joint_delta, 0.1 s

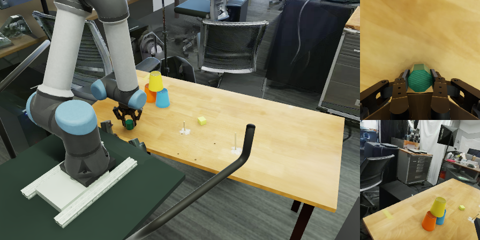R joints -179 -61 145 -174 -90 -32, 343 142 29, 0 0 -100, 55 -84 0, 35. Camera -427 -711 909, 64 47 -61, 59 -81 0

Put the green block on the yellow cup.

R500456504537501500465
